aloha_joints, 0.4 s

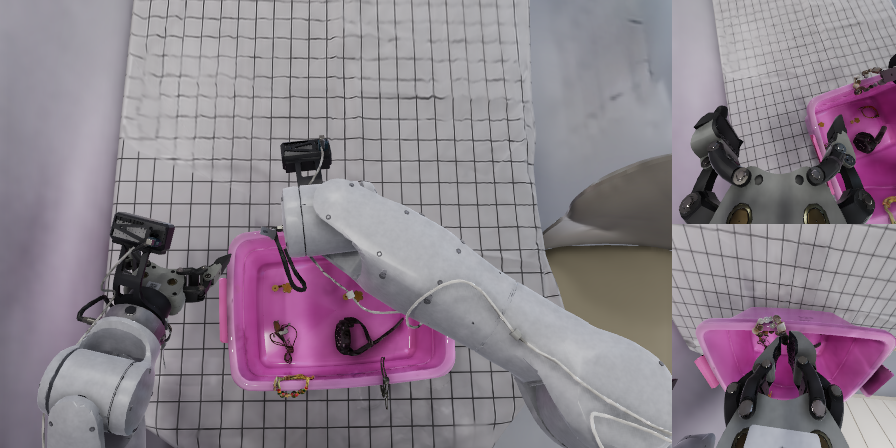R joints 3 -88 -6 -62 5 50 68, 499 34 213, 19 4 -98, 19 -98 0, 9. L joints 89 -85 -92 -126 78 -8 -65, 455 234 244, 79 -14 -60, -17 -99 0, 121. Camera 317 36 996, 24 -3 -97, 5 -100 4
[1.548, -1.486, -1.612, -2.203, 1.369, -0.133, -1.132, 1.00, 0.052, -1.532, -0.105, -1.081, 0.085, 0.870, 1.191, 0.08]

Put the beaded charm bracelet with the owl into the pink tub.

[1.548, -1.486, -1.612, -2.203, 1.369, -0.133, -1.132, 1.00, 0.194, -1.551, -0.094, -1.131, 0.100, 0.876, 1.311, 0.03]
